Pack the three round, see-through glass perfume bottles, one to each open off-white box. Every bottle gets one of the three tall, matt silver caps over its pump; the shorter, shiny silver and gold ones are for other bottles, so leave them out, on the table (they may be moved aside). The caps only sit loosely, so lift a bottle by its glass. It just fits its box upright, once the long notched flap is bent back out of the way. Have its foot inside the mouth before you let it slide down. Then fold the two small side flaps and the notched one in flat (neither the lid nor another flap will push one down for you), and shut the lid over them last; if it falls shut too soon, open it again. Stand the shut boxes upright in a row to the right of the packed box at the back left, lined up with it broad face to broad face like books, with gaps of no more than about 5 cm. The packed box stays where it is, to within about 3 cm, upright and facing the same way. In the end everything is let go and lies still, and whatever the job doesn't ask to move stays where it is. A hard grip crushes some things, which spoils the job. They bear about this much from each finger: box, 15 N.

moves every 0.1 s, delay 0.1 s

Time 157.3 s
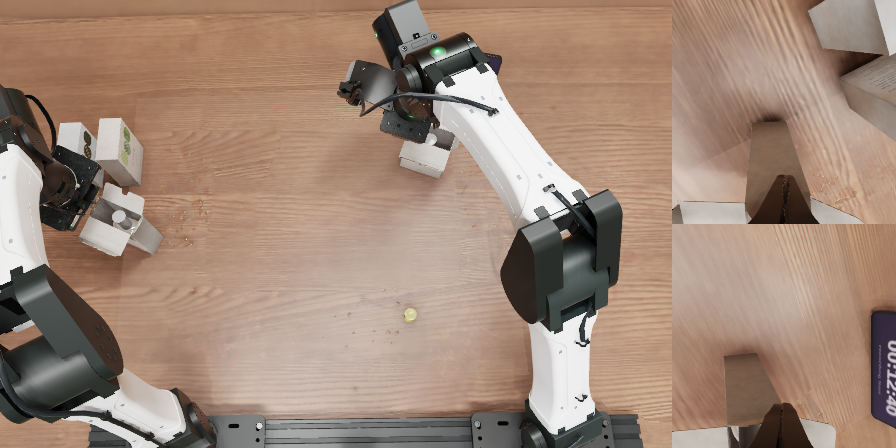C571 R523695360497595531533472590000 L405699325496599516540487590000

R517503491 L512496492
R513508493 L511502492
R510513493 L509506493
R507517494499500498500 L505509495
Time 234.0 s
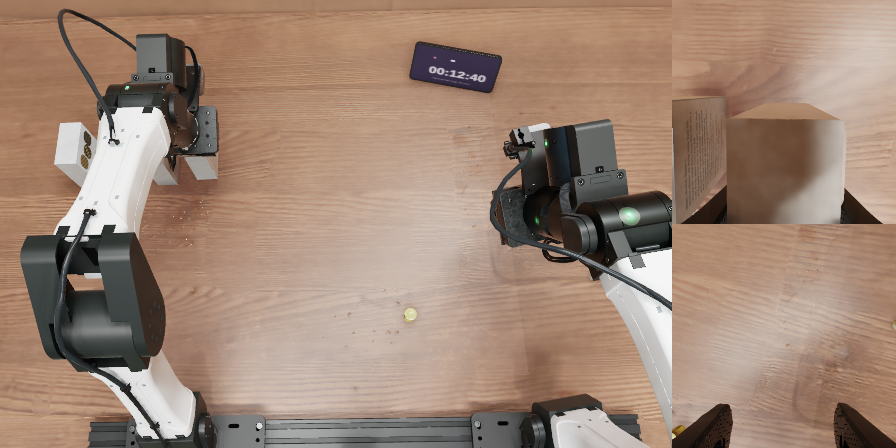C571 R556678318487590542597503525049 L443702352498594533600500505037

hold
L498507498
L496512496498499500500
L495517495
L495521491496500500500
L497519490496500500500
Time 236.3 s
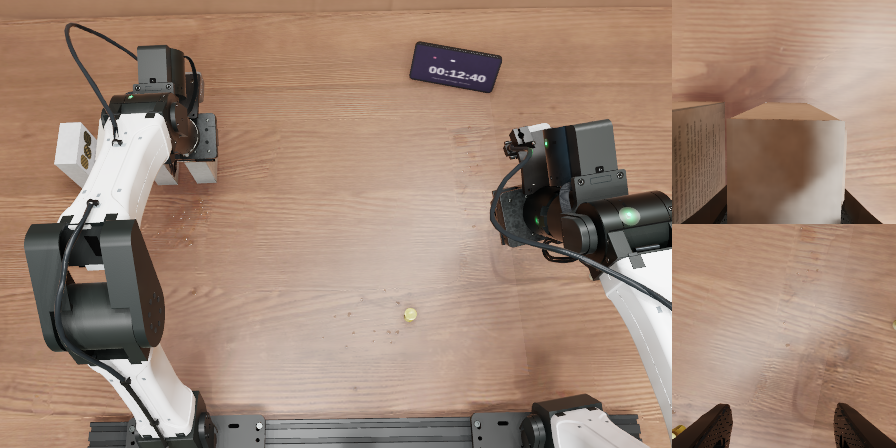C571 R556678318487590542597503525049 L441709353498594533600500506037

L500504496
L499504496
L500504496
L500504496
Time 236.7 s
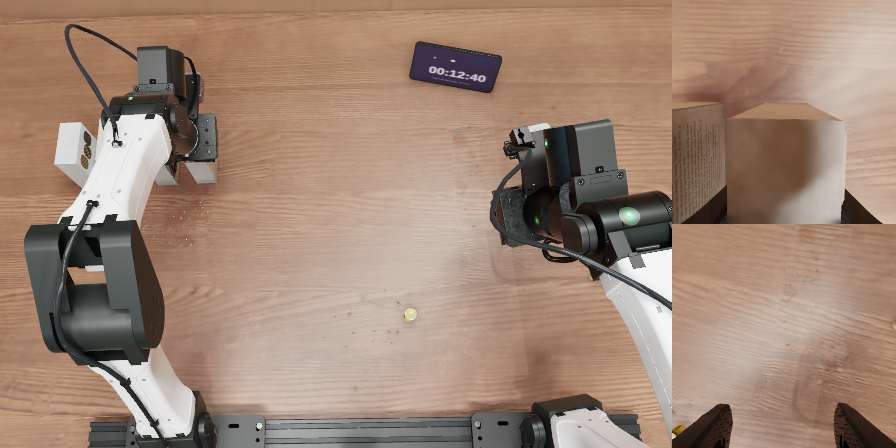C571 R556678318487590542597503525049 L441709353498594534600500506037

L500504497
L500504497
L500504497
L500504497
L500503498
L500503498
L500503498
L500503499
L500503498
L500503498
L500503498
L500503498
L500503498
L500503498
L500503498500500500513
L500503499500500500513
L500498503501500500508
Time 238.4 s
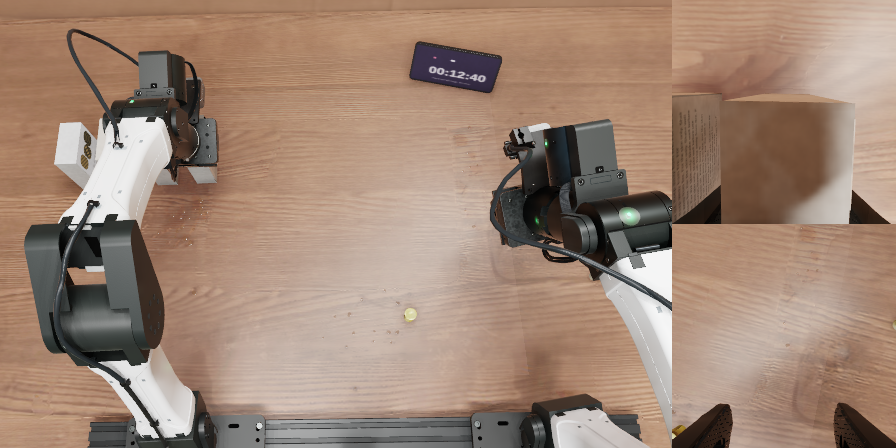C571 R556678318487590542597503525049 L441711351498595531600500506045

L500489510504500501500
L500488510504500501500
L500488510504500500500
L500467509506500500500
L500449506507500501500
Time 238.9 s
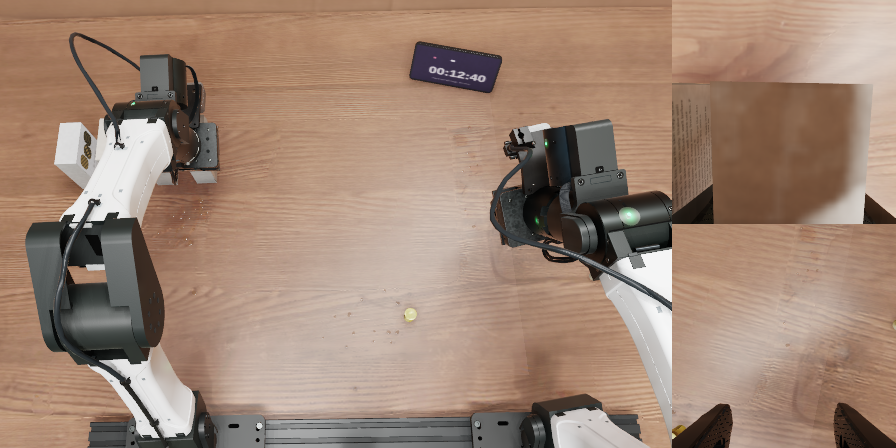C571 R556678318487590542597503525049 L441711350498595530600500506049

L500440500507500501500
L501434496508500501500
L502440483507500500500
L503449470505500500500
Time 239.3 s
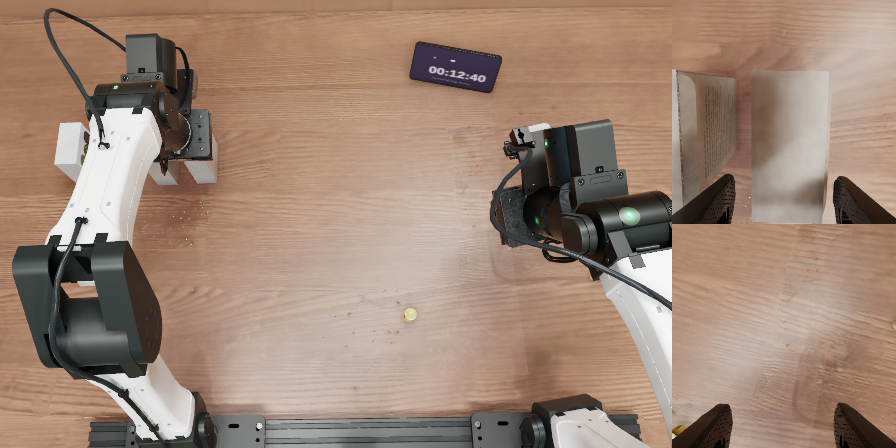C571 R556678318487590542597503525049 L441698348498595530600500506049

L503460462504500500500
L504471458503500500500
L504484459
L504491458
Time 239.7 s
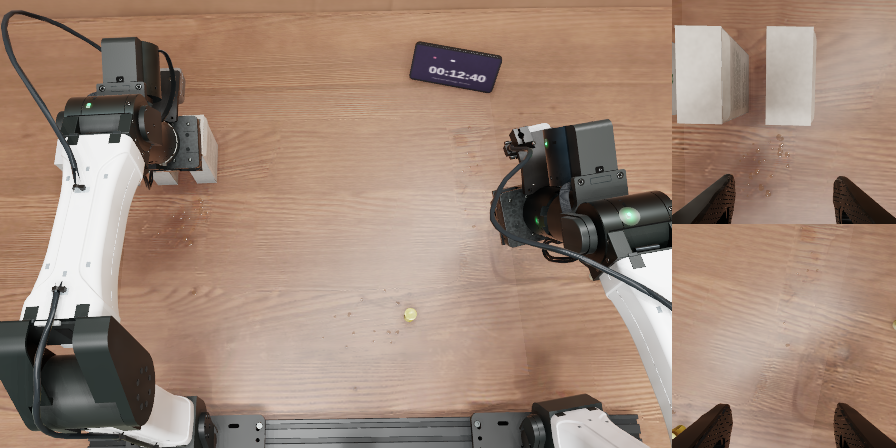C571 R556678318487590542597503525049 L441684338498594534600500506049

L504493457
L504493459
L503494470
L503497474
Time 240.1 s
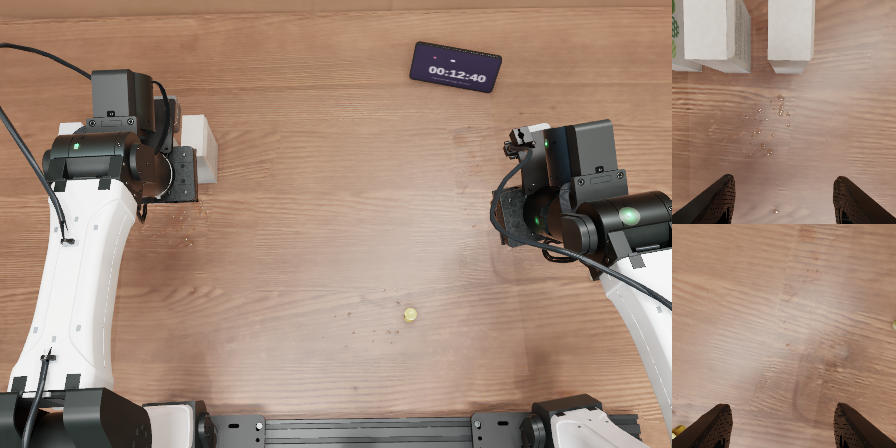C571 R556678318487590542597503525049 L442681326498594534600500506049

L503501475
L503501476
L502500479
L502501482
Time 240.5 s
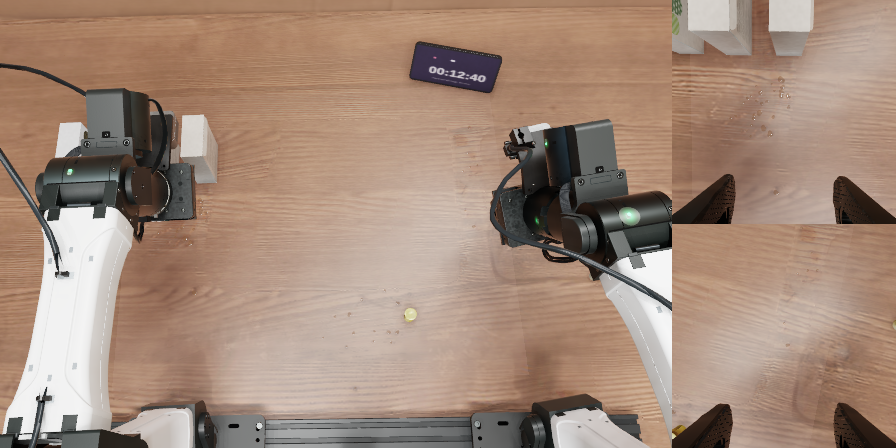C571 R556678318487590542597503525049 L443680320498594535600500506049

L502502483
L502502484498500500500
L502502484
L502502485
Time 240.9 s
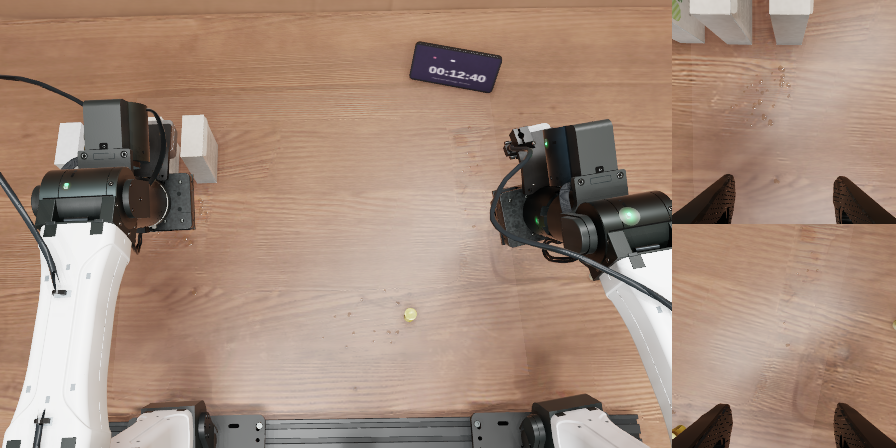C571 R556678318487590542597503525049 L443679316498594534600500506049

L502502487
L502503489
L502504491
L502505492
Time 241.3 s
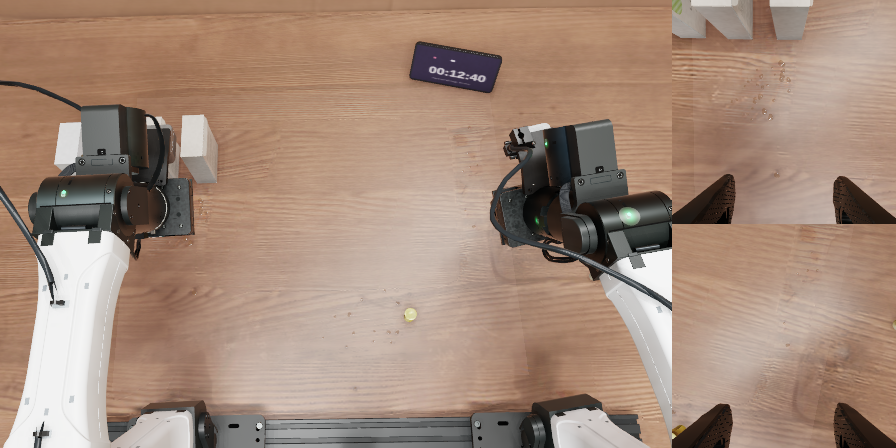C571 R556678318487590542597503525049 L443678315498594534600500506049

L502505492
L502504493
L502502495
L501501497
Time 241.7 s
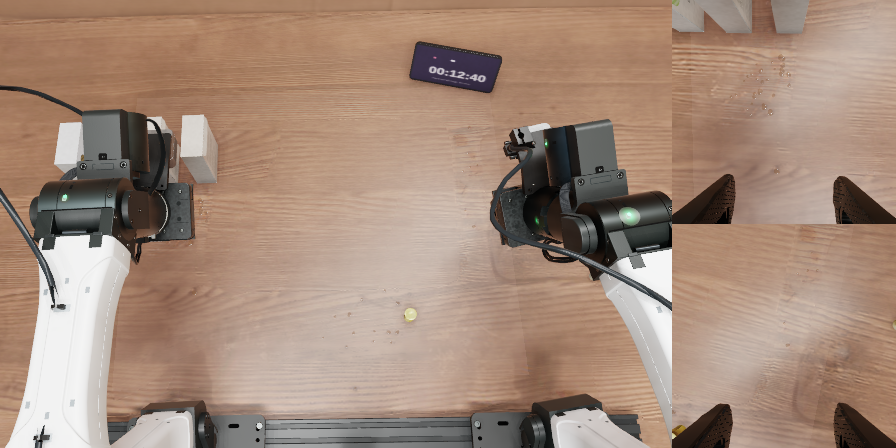C571 R556678318487590542597503525049 L443679313498594534600500506049

L501501498
hold
hold
hold
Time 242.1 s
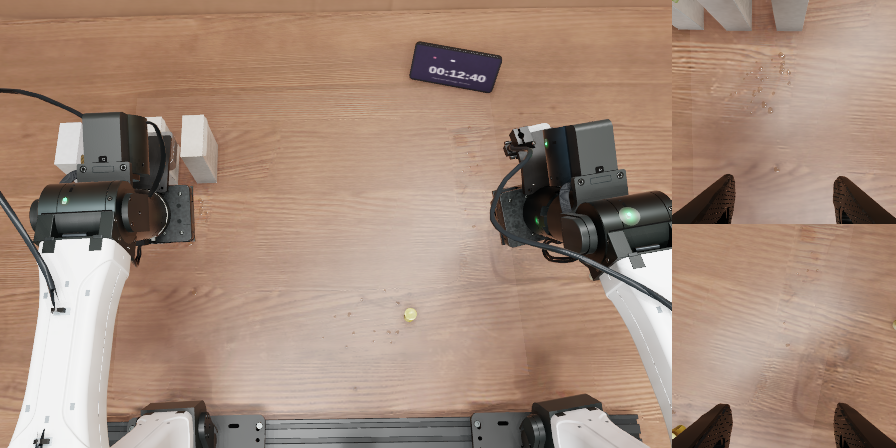C571 R556678318487590542597503525049 L443679313498594533600500506049

hold
hold
hold
hold
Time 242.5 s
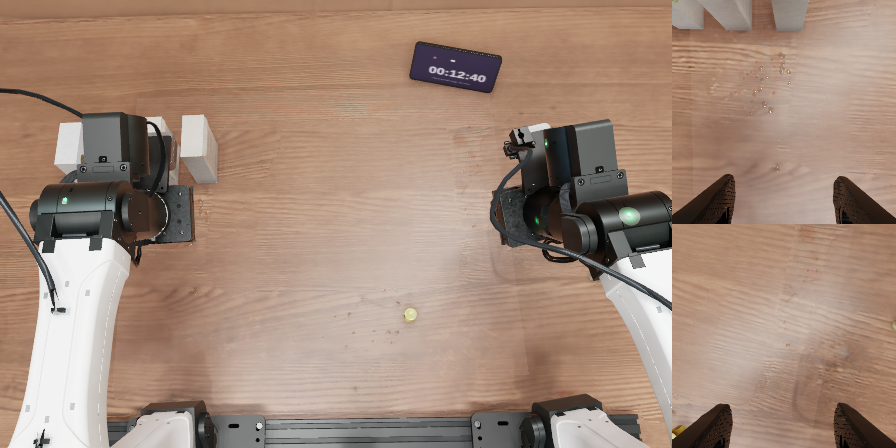C571 R556678318487590542597503525049 L443679313498594533600500506049

hold
hold
hold
hold
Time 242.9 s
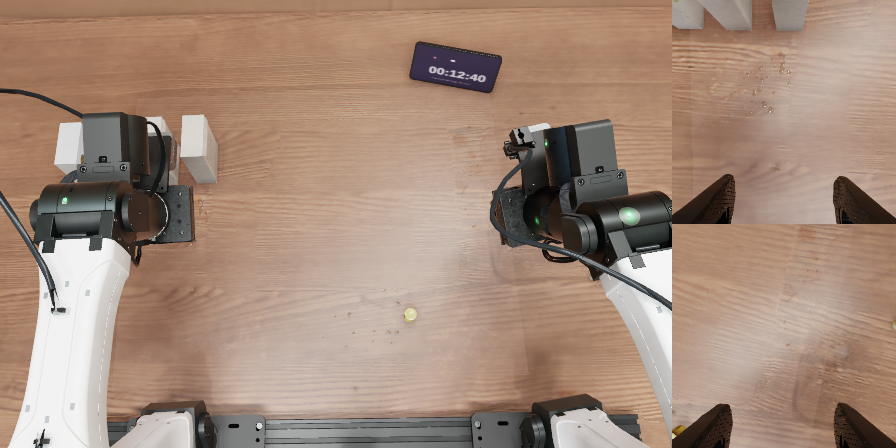C571 R556678318487590542597503525049 L443679313498594533600500506049

hold
hold
hold
hold
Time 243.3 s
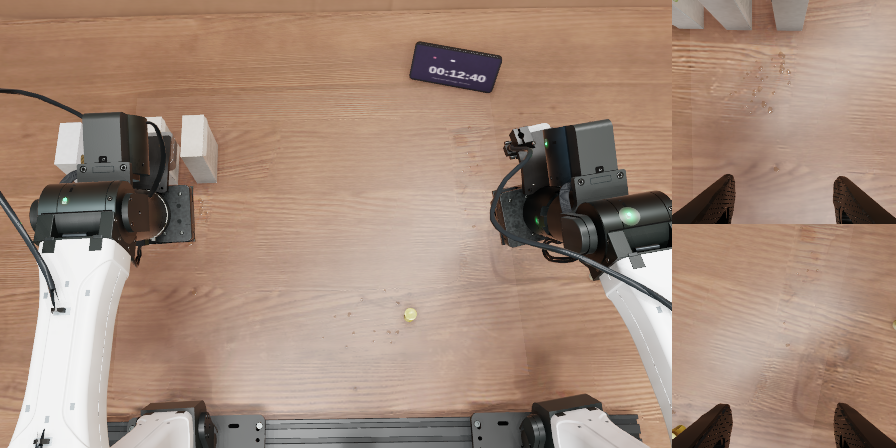C571 R556678318487590542597503525049 L443679313498594533600500506049

done
